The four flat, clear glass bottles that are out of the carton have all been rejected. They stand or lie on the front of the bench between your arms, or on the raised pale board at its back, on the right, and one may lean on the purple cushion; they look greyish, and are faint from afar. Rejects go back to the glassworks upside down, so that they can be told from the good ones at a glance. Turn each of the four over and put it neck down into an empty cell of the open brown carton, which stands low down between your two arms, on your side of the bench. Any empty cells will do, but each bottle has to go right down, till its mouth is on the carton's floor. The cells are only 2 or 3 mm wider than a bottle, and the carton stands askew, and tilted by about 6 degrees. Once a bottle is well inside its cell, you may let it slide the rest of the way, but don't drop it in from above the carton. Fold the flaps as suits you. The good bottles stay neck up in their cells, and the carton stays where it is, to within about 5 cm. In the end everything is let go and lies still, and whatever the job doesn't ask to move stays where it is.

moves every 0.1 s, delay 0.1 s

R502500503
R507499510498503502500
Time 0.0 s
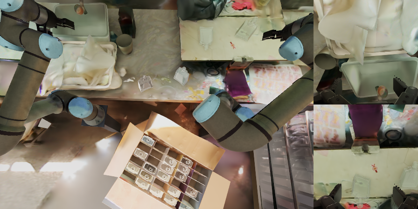C573 R649665388506588547400502508088 L381663410504587549400499510088

R513499523496506503500
R519500536494509504500
R521505550493511504500
R521510561493513504500
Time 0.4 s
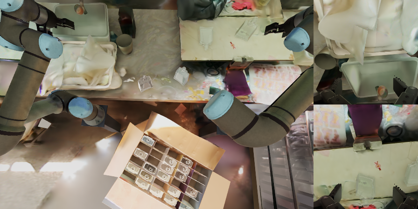C573 R654665397506591542401499516088 L381663410504587549400499510088

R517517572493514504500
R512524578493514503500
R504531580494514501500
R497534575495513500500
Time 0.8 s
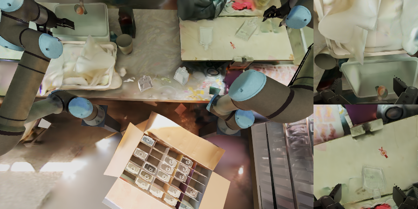C573 R660672423508594532406497533088 L381663410504587549400499510088

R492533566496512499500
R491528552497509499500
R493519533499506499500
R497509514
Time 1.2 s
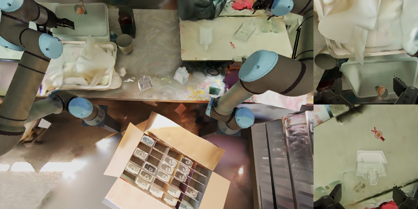C573 R658683446513596526411500546088 L381663410504587549400499510088

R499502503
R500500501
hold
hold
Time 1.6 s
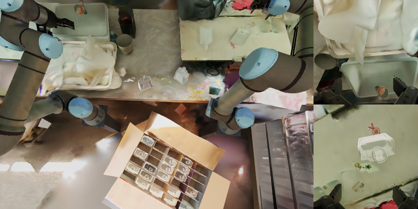C573 R658685448514595526412500547088 L381663410504587549400499510088

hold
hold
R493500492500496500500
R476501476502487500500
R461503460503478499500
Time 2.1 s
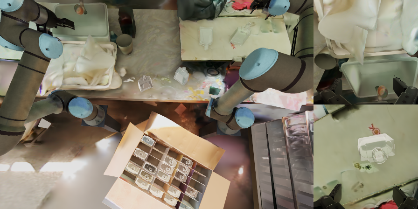C573 R656685447513595527411500545088 L381663410504587549400499510088

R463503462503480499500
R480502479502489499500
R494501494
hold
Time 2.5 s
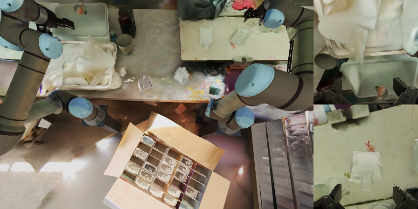C573 R646686436508594532403500526088 L381663410504587549400499510088

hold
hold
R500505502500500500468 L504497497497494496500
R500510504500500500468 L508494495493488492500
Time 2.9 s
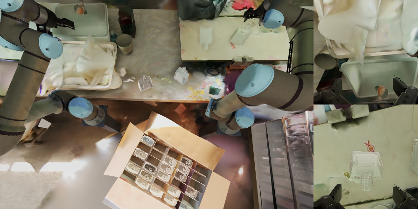C573 R645686436508594532403500526088 L381663409504587549400499509088

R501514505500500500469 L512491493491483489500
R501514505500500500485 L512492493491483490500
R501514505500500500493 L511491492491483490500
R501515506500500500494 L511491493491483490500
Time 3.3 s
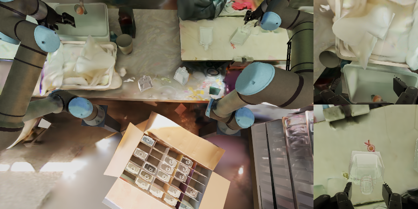C573 R646690438508594533403500526056 L384661407506591540401511489088

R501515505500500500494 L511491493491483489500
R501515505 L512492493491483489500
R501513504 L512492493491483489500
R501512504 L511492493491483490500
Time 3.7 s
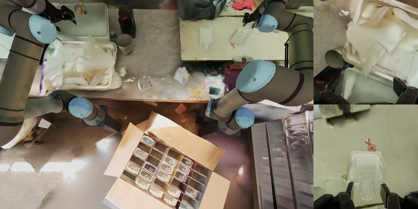C573 R646695440508594533403500526050 L388657404511595531408522466088

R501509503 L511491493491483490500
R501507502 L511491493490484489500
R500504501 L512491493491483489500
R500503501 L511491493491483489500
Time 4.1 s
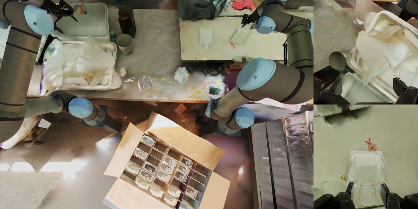C573 R646698440508594533403500526050 L393654401518596522421528445088

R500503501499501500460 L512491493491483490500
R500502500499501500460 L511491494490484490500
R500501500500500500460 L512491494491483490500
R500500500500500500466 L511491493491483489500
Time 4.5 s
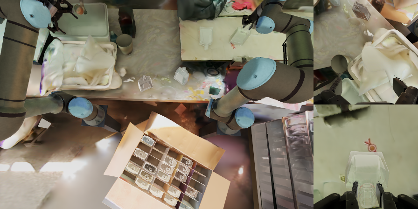C573 R646699441508594532404500526031 L397651399526595515439529426088

R500499500500500500473 L512491493491483489500
R501499500500500500473 L511491493491483489500
R500499501500500500473 L512491494491483490500
L511491493491483490500
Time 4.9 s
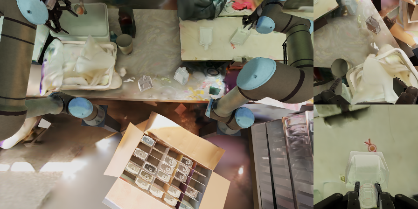C573 R646699441508594532403500526028 L401648396536592511460526412088

R500494500 L511490493491483490500
R500489500 L511491493491483489500
R500484500 L511491493491483489500
R500484500 L511491493491483489500
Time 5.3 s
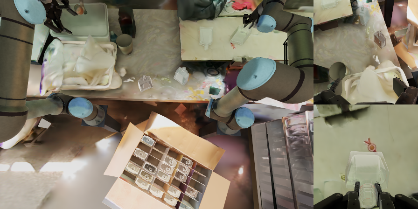C573 R646696441508595532404500527028 L405644393546588510484519403088

R500484500 L511491493491483490500
R500485500 L512491493491483490500
R500484500 L512492494494490493500
R500484500 L511492494497496497500
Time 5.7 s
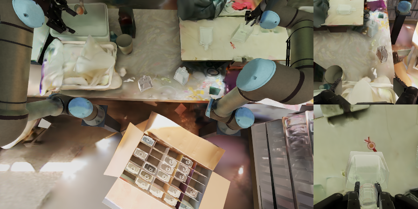C573 R646691441508595532404500527028 L409641391555583511506509401088

R500484500 L511491493
R500485500 L511490493
R500485500 L511491493
R500484500 L511491493
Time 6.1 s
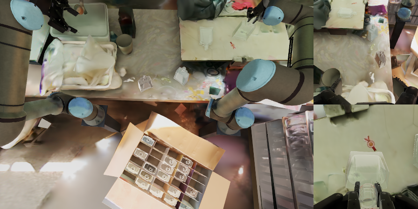C573 R646686441508594532404500527028 L413638388556582510508507401088

R500484500 L511491493
R500484500 L511490493
R500490500 L507494496
R500495500 L503496498
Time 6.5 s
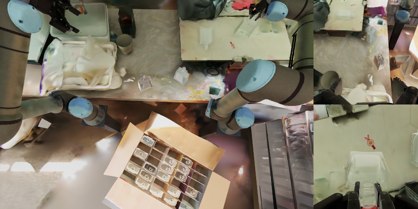C573 R646681441508594532404500527028 L417635386556583510508507401088

hold
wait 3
L493498501502498501500
L475492504505493503500
L447484505511485506500
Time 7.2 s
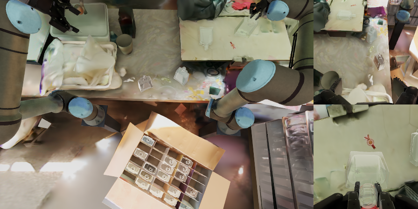C573 R646680441508594532404500527028 L416634386555583512509508401088

L419474501515477510500
L395465490519469514500
L378455472521463518500
L368448447522457521500
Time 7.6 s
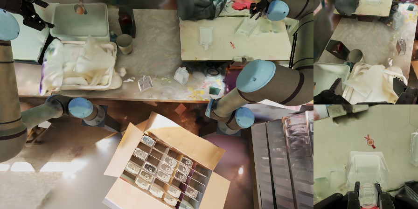C573 R646680441508594532404500527028 L385624385535583543536530412088

L415464457514472514500
L419461438513469515500
L418454411514463518500
L429459419512467515500
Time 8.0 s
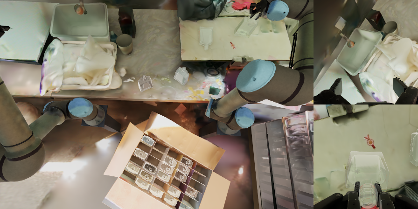C573 R646680441508594532404500527028 L349609366494575566559556442088

L446460406511467515500
L457457385511464517500
L464463398509468514500
L484468400507471513500
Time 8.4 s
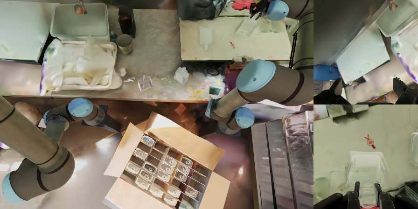C573 R646680441508594532404500527028 L327593327448558563562576482088

L498470394507469513500
L508463367508462516500
L517474399506472512500
L516485437504483507500
